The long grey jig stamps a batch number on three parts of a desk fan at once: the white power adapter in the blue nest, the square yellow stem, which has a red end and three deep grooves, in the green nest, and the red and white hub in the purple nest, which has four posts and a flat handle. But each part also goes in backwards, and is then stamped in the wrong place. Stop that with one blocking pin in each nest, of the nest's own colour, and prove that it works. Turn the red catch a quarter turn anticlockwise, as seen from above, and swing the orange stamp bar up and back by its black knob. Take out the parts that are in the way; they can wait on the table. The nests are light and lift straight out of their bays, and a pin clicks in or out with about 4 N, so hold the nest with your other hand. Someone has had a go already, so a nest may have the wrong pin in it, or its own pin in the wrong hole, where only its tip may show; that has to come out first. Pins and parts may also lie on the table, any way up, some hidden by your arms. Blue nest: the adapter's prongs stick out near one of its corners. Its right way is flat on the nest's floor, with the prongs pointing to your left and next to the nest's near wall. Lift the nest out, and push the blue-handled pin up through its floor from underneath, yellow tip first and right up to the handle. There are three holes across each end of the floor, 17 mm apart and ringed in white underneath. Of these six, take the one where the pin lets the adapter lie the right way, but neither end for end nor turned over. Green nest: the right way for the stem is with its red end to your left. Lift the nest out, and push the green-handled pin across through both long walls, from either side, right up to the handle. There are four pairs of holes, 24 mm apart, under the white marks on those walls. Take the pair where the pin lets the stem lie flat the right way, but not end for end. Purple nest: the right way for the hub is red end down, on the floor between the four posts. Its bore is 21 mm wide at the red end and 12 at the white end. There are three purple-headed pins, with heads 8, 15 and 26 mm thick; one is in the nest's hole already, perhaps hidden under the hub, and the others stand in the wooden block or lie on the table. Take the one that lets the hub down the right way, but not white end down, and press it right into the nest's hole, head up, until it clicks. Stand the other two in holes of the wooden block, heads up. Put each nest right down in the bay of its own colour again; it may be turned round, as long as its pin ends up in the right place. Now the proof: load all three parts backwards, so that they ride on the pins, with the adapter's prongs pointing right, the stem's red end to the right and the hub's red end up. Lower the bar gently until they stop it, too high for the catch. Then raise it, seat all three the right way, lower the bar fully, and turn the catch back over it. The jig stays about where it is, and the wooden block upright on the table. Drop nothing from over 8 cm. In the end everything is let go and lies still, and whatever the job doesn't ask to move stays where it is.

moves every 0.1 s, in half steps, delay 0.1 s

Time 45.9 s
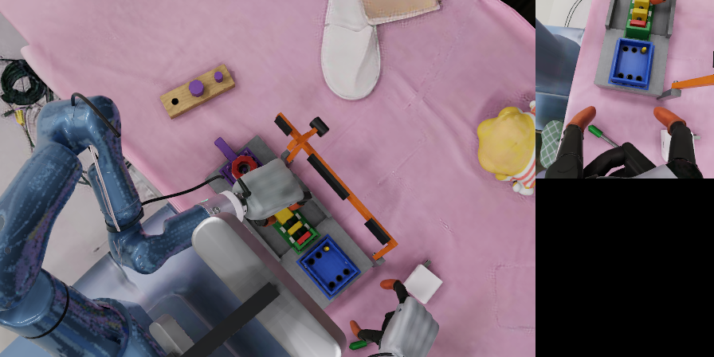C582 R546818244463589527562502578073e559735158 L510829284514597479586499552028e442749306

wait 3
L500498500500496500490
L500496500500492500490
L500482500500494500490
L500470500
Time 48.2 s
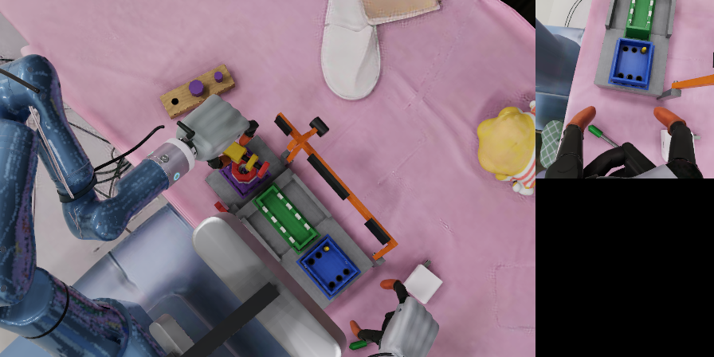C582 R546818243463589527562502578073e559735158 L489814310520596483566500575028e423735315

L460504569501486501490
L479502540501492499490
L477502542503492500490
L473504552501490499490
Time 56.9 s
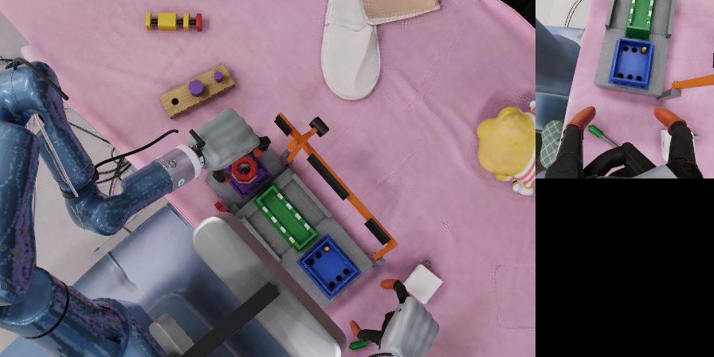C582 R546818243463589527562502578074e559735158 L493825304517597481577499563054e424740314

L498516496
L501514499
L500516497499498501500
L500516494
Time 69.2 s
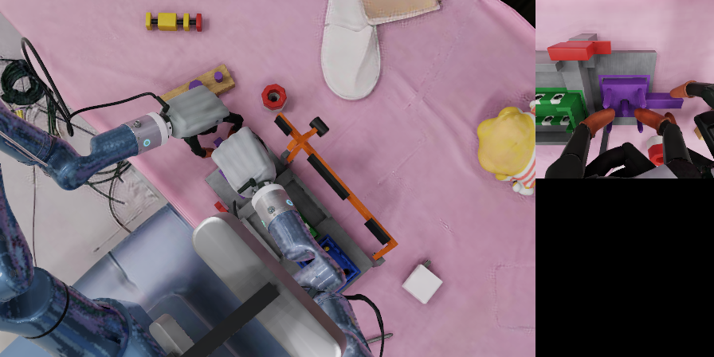C582 R494832303521596518434501575025e531739223 L483836316533587463576500565030e403742309

R499512499 L501510496
R500512500 L501510499500502500500
R503512500500500500490 L501510499500502500490
R500510500499500501490 L503508497501502501490
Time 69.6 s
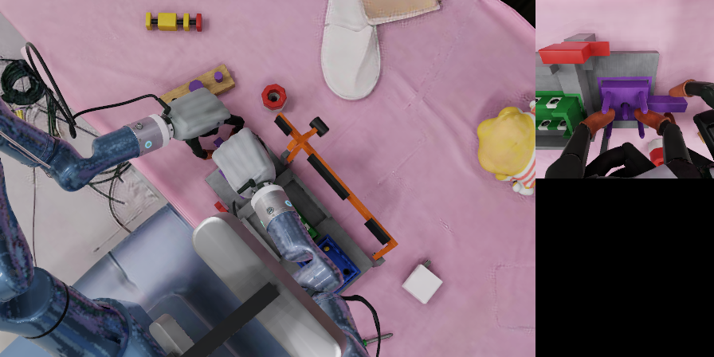C582 R493834303521596517435501576020e530740223 L483838315533587462576500565027e404744309

R501506501500500500485 L501504496500500500477
R500500500501500499489 L501502499500500500481
L499500501500500500489
L497500500500500500489
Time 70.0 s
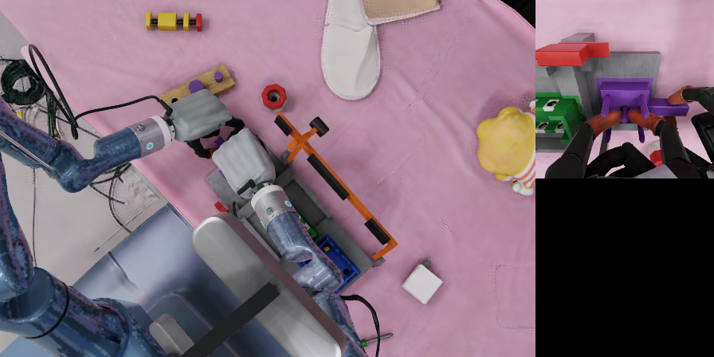C582 R494835303521596517435501576007e530741223 L483839315532587462576499564015e404744308

L499500501500500500489
hold
hold
hold
hold
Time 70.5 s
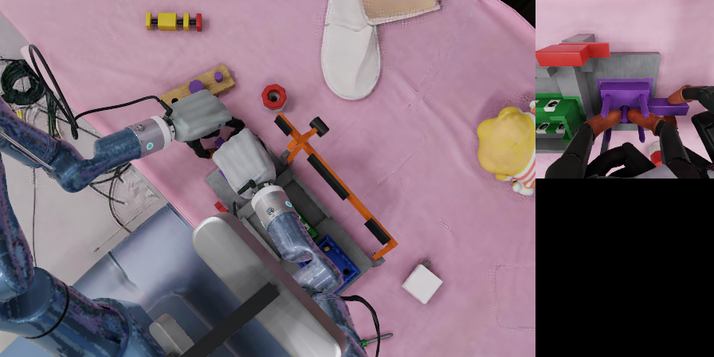C582 R494834303521596517435501576007e530741222 L483839315532587462576499564015e404744308

R500496500
R499492501
R499488501
R499488501
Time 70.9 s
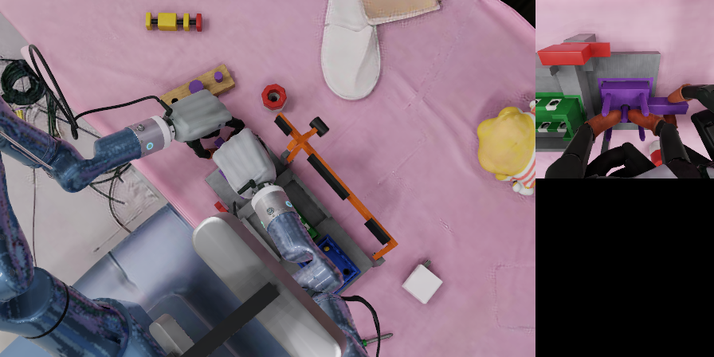C582 R494833303521596517435501576007e531740222 L483839315533587462576500564015e404744308

R499492501
hold
hold
hold
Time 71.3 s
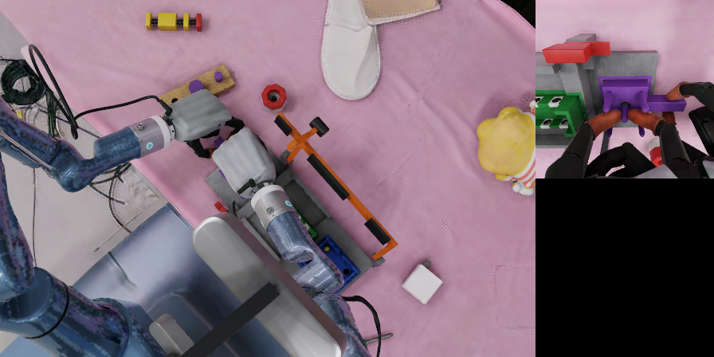C582 R494832303521596517435501576007e531739222 L483839315532587462576499564015e404744308

R500500500501500499523 L500500500500500500523
R500500500501500499523 L500500500500500500523
R500500500499500501511 L500500500500500500512
R503500500500500500505
R506500503
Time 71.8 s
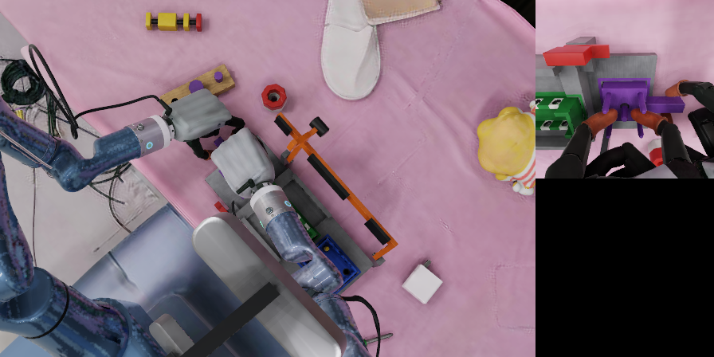C582 R493832303521596517435501576017e531739222 L483839315532587462576499565026e404744308

hold
hold
hold
hold
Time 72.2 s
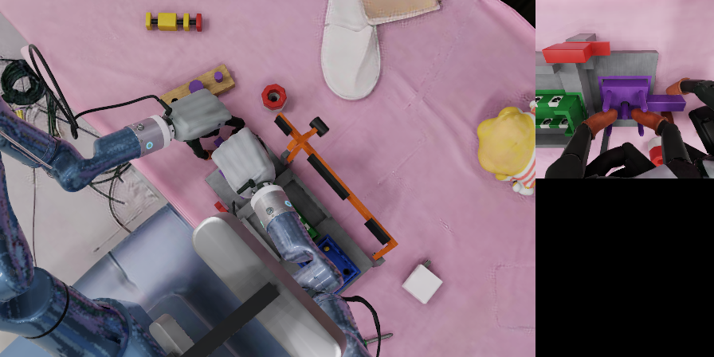C582 R494832303521596518435500576018e532739222 L483839315532587462576499565026e404744309

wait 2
R499488499
R496474499
R496466499 L497484503
R496468499 L495466506
R513466480 L499450504506500505492
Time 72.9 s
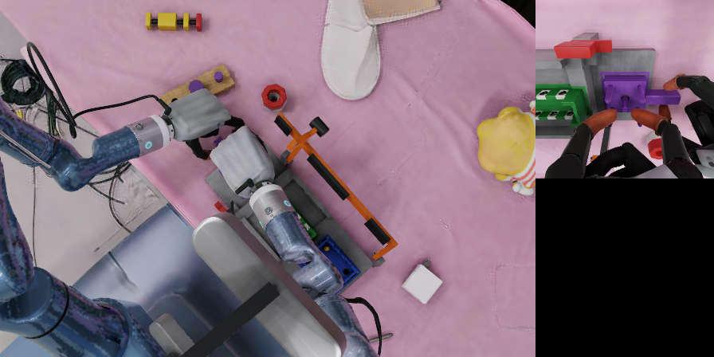C582 R493827303521596518435501576018e536735221 L483835315532587462577500564026e403741310

R533462462 L506440497512498508492
R545462455 L512436493510498507500
R549468453 L522452482509496508500
R552476450 L534464469509498508500
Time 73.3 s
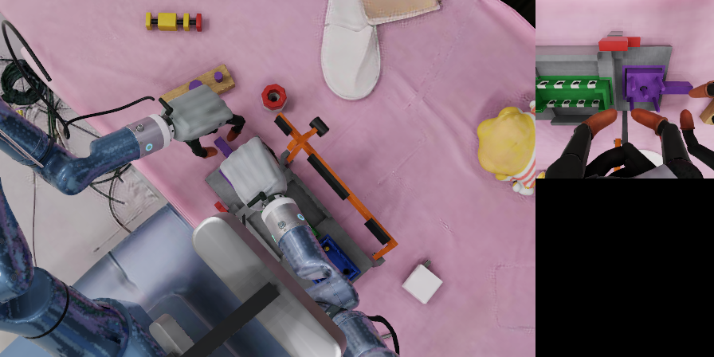C582 R500820294521596518435500576018e543728216 L484824313525592471577499564025e405735313

R552480450 L538468456507498507500
R533486471 L525480474504498504500
R534488469 L519512480504498504500
R541484456 L519538480512498508500
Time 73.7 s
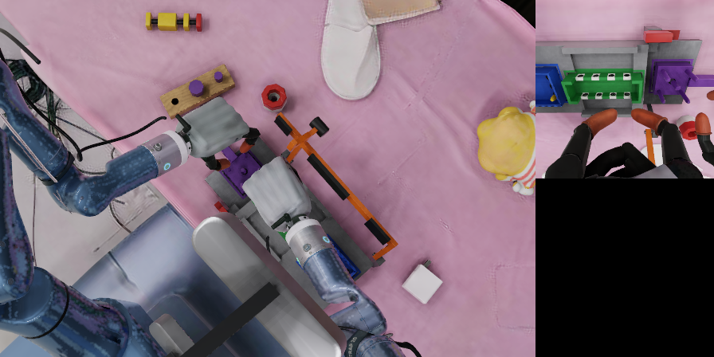C582 R508817287521596518435500576018e550722209 L490822308521595476576499565025e412738313

R553484449 L526546467510498510500
R533488471 L516528480506498505500
R534490469 L507508493
R541486456
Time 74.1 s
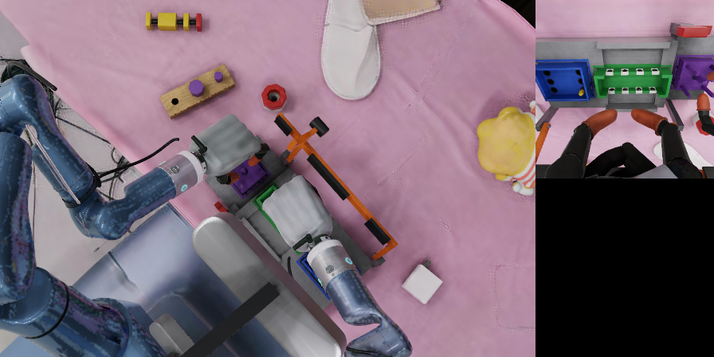C582 R516815279520596518435500576018e554718203 L493828303517597481576500565025e418746311

R556486449
R534490472
R533490471
R540486458
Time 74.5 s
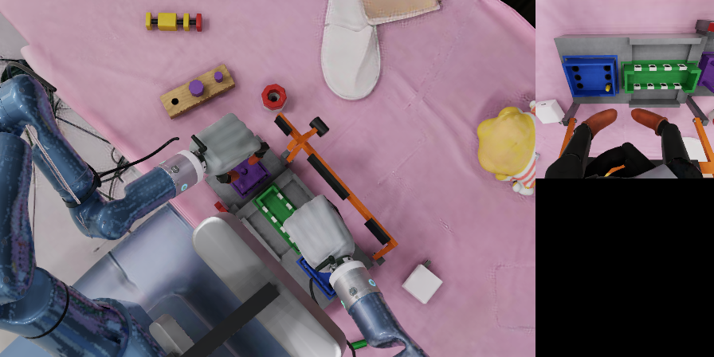C582 R524812271520596518435500576018e556714198 L493828304517597481576500565025e418746311

R556488449
R534492469
R536492470
R544488459
